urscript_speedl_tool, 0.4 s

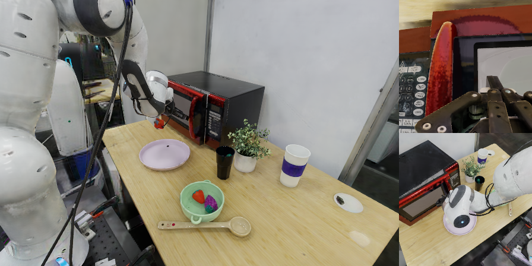R -58 444 927, 65 63 42, -55 0 84, 1. Camera 598, 1 50 87, 100 -1 0

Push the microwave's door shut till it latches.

speedl(in_tool([-0.003, 0.000, 0.003, 0.00, 0.00, 0.00]), a=5)
rq_move(254)
